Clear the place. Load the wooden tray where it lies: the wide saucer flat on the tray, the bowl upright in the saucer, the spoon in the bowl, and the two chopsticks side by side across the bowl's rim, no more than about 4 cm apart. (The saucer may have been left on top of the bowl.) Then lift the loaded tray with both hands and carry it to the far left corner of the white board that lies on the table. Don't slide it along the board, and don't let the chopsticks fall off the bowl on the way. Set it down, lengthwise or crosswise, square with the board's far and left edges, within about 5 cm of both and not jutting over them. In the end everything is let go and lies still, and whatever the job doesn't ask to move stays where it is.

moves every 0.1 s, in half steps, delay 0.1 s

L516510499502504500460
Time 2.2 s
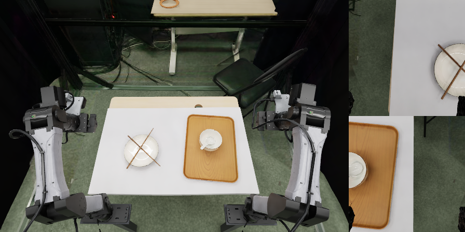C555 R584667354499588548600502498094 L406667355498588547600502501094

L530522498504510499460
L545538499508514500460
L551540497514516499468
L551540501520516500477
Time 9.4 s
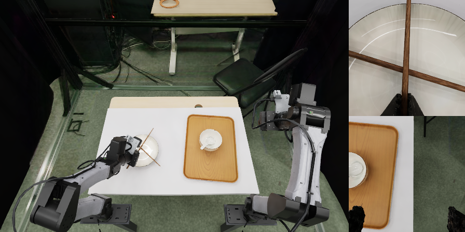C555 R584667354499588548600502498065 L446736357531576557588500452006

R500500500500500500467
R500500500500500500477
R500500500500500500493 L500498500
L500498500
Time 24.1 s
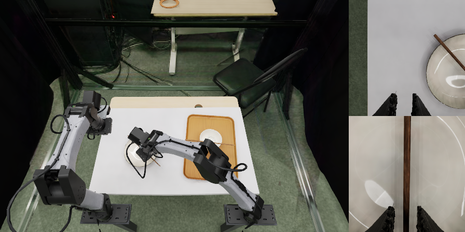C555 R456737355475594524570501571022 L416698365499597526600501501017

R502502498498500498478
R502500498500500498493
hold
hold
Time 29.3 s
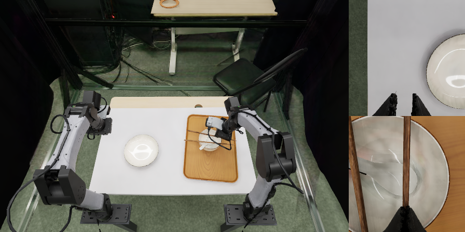C555 R545726371468594510527499596004 L416698365499597526600501501017

R499502494
R501502494
R501500494
R501500494
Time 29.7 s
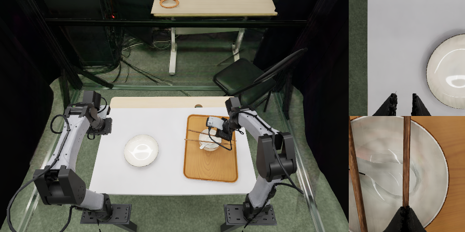C555 R545727372467594511528499596004 L416698365499597526600501501017

R501500494
R501500494
R500490492498498500497
R498482492498496500497
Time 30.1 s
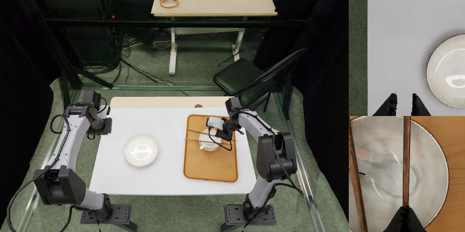C555 R545727371467594511528499596004 L416698365499597526600501501017

R496482489498490500497
R492480483498486500497
R489480480498482500497
R489486480498482498497
R489490478498484498497
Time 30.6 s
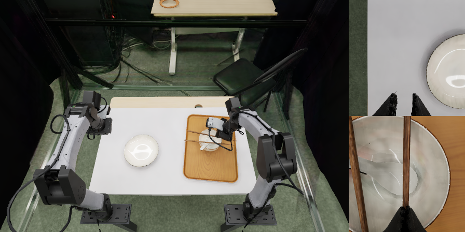C555 R545727371467594510524498597004 L416698365499597526600501501017

R489494480496488501497
R491496479496490501497
R491496479494492501497
R492496481494492501497
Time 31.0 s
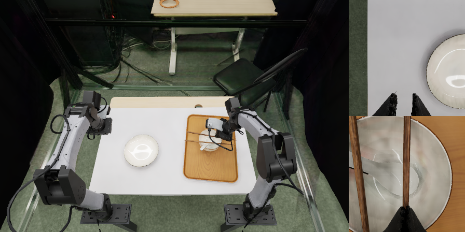C555 R544727371467594510521497598004 L416698365499597526600501501017

R491496479494494501497
R492496481494494501497
R492496481494494501497
R492496481494494501497
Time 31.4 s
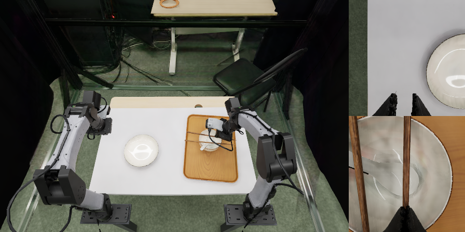C555 R544727371467594510520497598004 L416698365499597526600501501017

R492496481494496501497
R495496485494498501497
R497496488
R501496494
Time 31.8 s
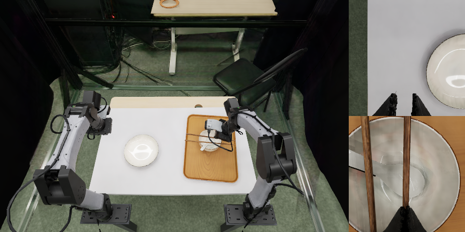C555 R543727369467594508518498598004 L416698365499597526600501501017

R502496498
hold
R501496504
R501496506
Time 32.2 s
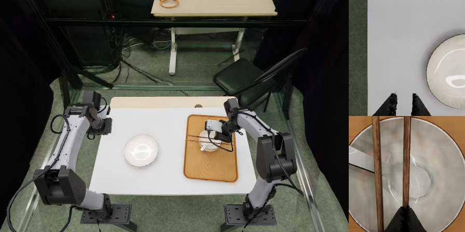C555 R543727368466594505517501599004 L416698365499597526600501501017

R502496508
R502496508
R502496508
R502498508
R502496508
R502496508504502499517
R502498508504502499517
R502498508504502499513
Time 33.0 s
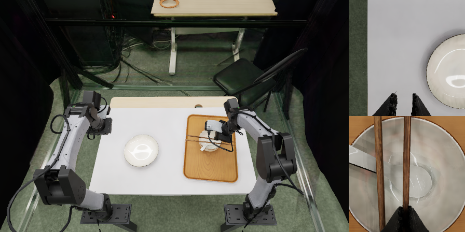C555 R543727367466594505517501598013 L416698365499597526600501501017

R502498508
R502498508
R502498508
R504478507
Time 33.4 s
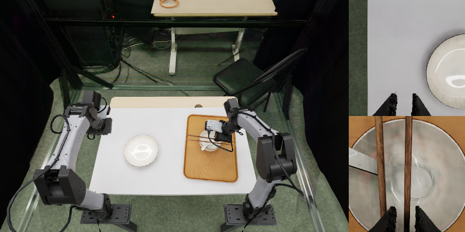C555 R543727367466594505518501598020 L416698365499597526600501501017

R505458505
R504442518499502494500
R500430531496506491500
R495448544491508486500
